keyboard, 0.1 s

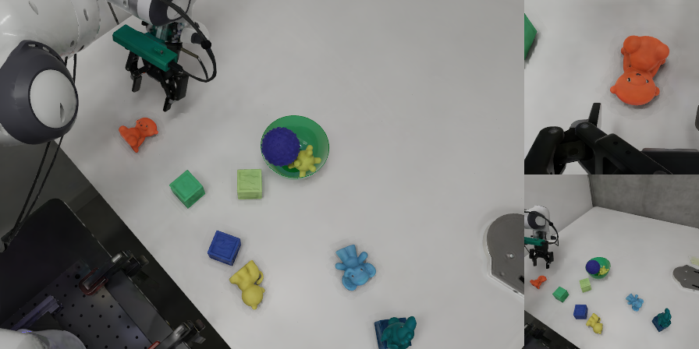R -255 1004 559, -32 81 -49, -83 0 55, 86. Camera 1082, 0 94 35, 100 0 0

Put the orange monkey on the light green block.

> x1
